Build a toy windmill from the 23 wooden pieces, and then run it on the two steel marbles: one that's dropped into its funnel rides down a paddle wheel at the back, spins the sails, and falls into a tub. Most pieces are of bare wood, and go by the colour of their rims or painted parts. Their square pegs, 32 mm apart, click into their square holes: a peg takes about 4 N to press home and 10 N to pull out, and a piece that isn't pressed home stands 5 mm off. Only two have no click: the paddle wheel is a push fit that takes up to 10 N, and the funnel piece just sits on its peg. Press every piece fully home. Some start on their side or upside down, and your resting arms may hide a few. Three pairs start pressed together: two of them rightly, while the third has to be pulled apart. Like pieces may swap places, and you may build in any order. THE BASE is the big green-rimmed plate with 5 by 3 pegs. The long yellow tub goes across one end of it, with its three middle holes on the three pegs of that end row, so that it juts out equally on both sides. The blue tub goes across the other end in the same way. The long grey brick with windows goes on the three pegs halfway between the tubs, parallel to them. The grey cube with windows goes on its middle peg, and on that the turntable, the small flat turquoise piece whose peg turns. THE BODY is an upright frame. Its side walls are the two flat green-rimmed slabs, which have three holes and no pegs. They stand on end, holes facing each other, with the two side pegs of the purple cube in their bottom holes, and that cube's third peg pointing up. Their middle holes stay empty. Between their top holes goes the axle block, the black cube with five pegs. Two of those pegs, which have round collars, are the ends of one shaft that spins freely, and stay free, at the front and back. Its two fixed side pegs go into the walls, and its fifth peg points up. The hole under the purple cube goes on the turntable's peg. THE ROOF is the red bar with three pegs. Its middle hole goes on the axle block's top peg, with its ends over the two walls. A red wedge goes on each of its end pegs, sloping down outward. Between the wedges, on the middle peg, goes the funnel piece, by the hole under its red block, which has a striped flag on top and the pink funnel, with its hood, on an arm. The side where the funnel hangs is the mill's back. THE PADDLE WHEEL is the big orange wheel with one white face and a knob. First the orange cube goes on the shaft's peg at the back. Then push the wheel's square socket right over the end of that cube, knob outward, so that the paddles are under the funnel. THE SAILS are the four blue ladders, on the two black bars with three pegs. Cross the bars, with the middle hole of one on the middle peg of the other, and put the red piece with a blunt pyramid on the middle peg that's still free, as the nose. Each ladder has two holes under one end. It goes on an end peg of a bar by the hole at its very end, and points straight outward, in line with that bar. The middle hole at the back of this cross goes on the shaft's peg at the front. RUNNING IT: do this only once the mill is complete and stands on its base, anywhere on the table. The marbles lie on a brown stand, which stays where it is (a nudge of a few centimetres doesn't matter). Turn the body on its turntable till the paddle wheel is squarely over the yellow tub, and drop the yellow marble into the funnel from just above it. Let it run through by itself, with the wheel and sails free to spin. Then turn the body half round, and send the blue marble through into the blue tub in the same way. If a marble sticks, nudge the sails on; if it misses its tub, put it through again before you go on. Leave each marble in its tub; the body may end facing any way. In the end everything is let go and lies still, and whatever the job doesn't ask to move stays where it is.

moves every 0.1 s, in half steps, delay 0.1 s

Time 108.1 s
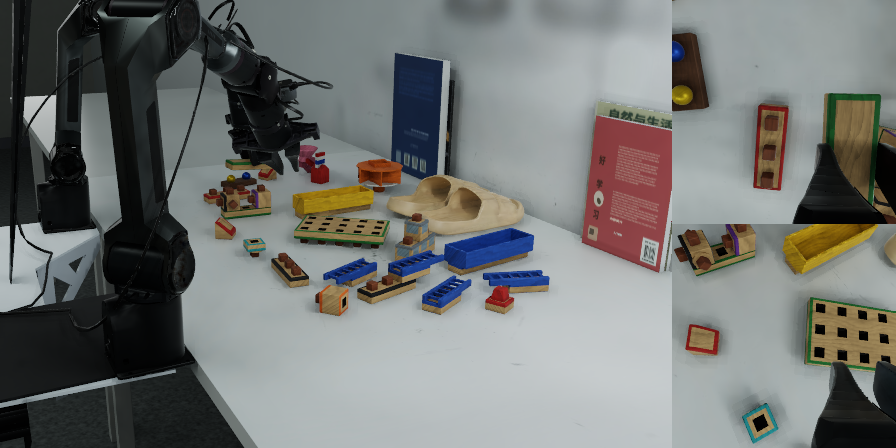C518 R482580566522576562598482488021 L458593634508599511551506414030

L520466427503524475490
L523466435503522475490
L527466446503518475490
L528472460502514474490
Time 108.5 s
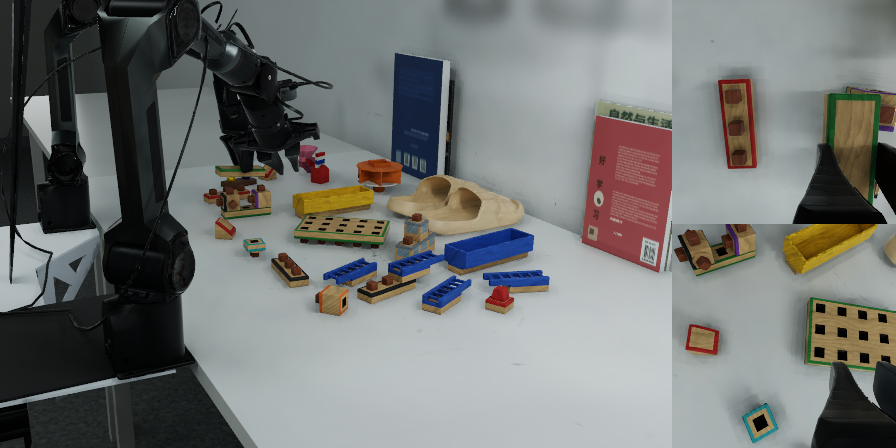C518 R482580566522576562598482488021 L456594623510599510541505409030

L532478471502510474490
L533480478501508476490
L534478481501508476490
L535474484501506476490
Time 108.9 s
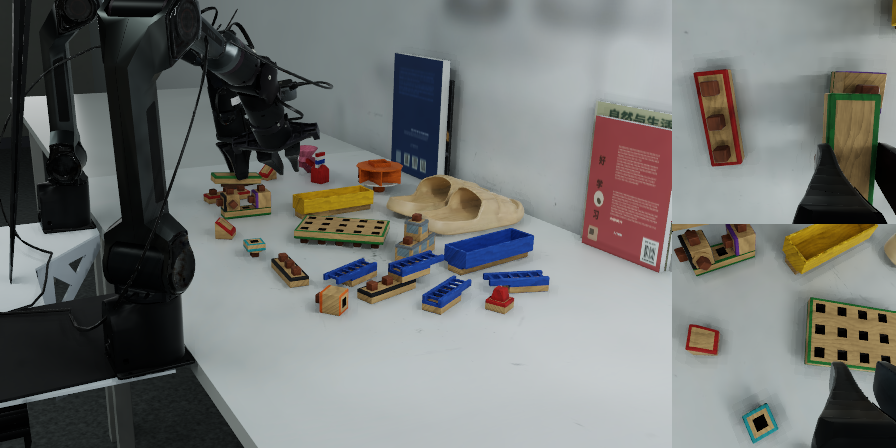C518 R482580566522576562598482488021 L455597619511599510537505407030

L537476487501504476490
L537480489503504477490
L536486491502504479490
L535486493501502480490
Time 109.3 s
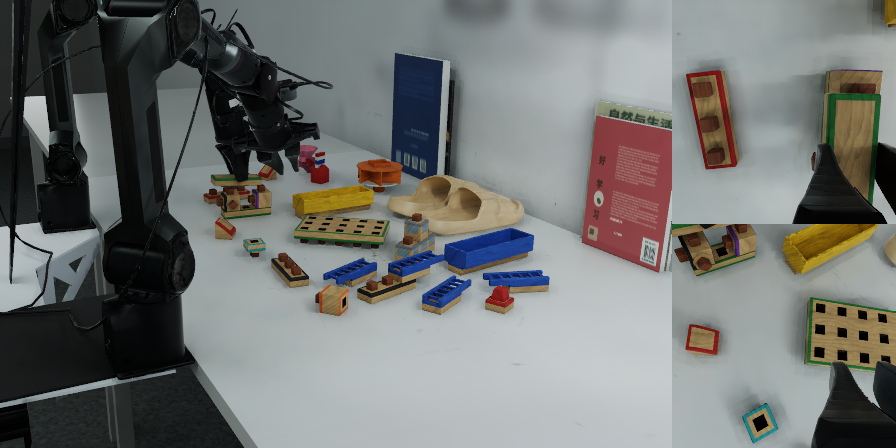C518 R482580566522576562598482488021 L455597618513599510537504407030

L535486493501502480490
L532484494500502482490
L529484494500502482490
L528484494501502485490
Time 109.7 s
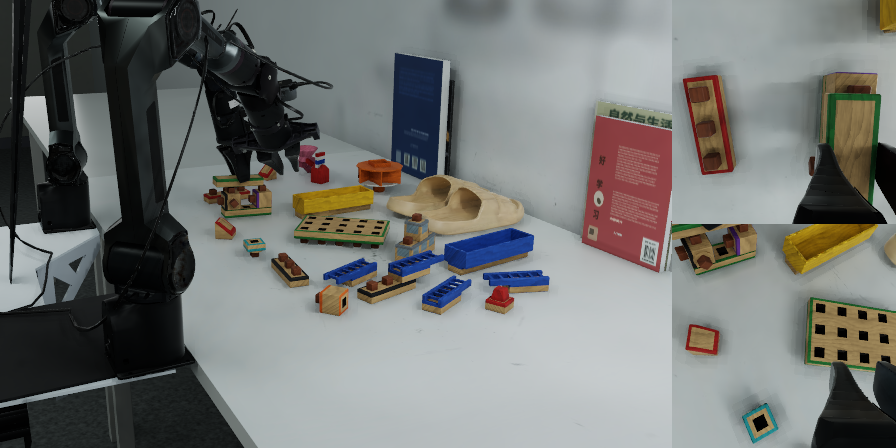C518 R482580566522576562598482488021 L456597618515598510537504407030

L528484494501504485490
L524484496500502487490
L521484499501502489490
L513486500500500491490
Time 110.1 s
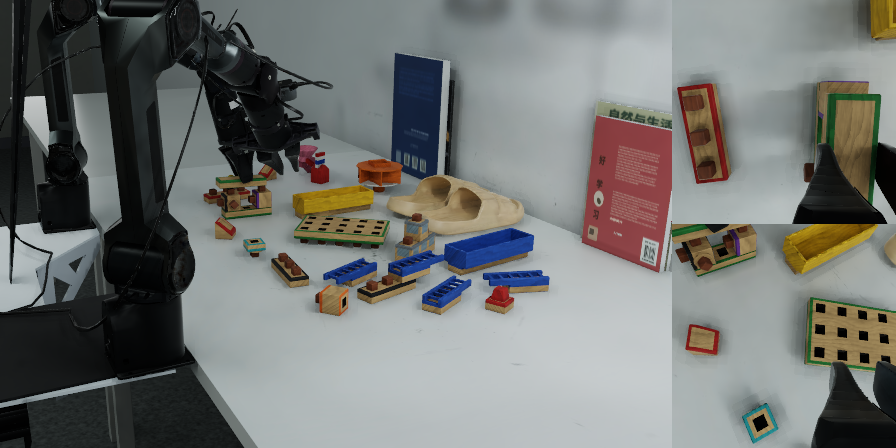C518 R482580566522576562598482488021 L458597618519598510536503407030

L510486498
L507488499
L504490500
L504492500
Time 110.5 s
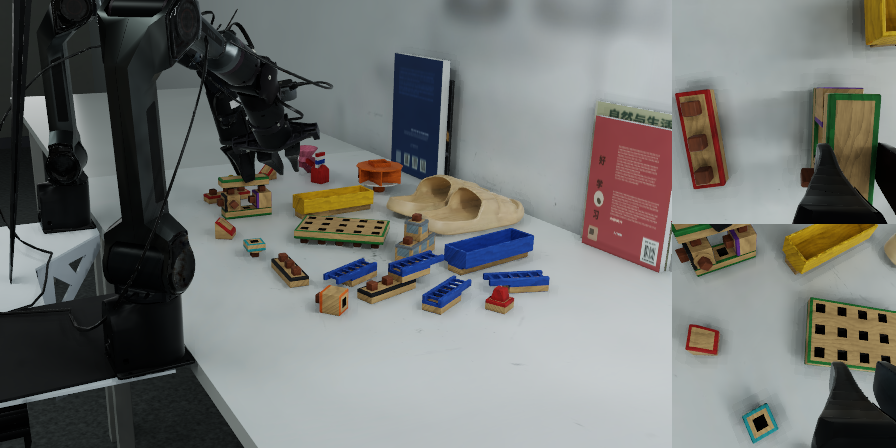C518 R482580566522576562598482488021 L459596618520597510536502407030

L504494500
L504494502
L502496501
hold
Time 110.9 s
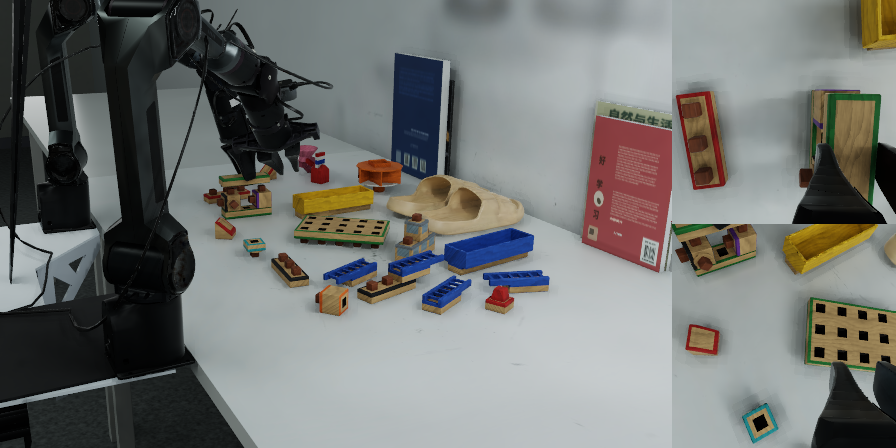C518 R482580566522576562598482488021 L459595618521597510536502407031

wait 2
L503502499
L505504498499500502490
L505506498
L503510499
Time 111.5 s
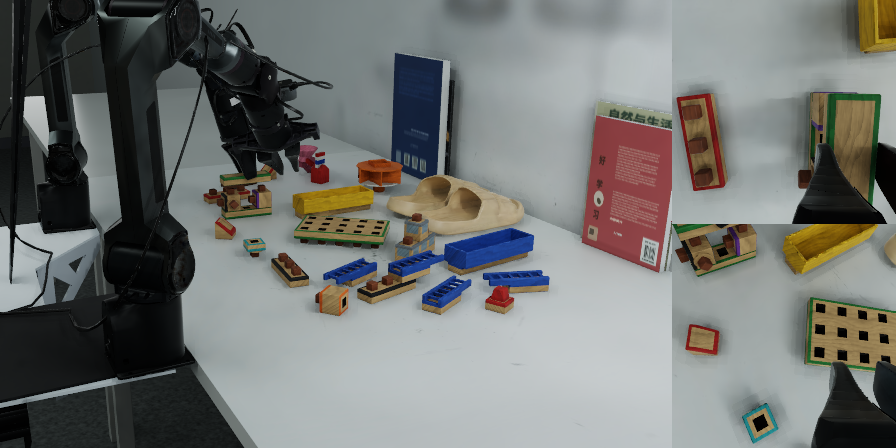C518 R482580566522576562598482488021 L460594618523597510536501407031

L498514499
L498514499
L498514499
L496514498
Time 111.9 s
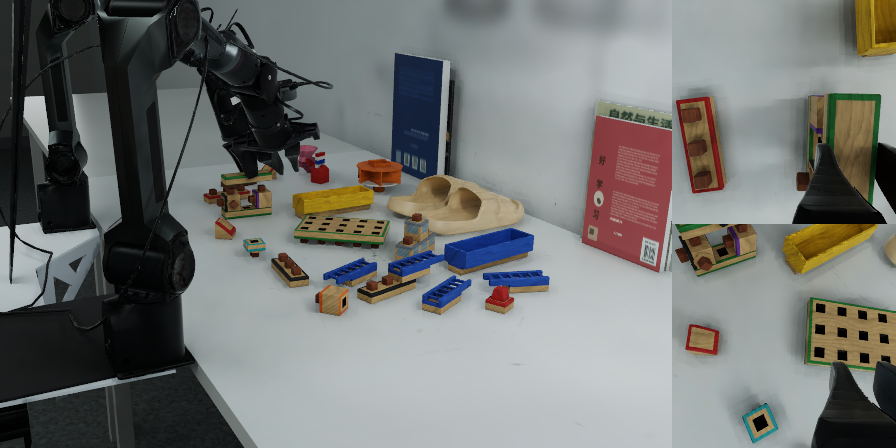C518 R482580566522576562598482488021 L460594618523597510536501407031

L496514498
L496512498
L496508498
L498506499
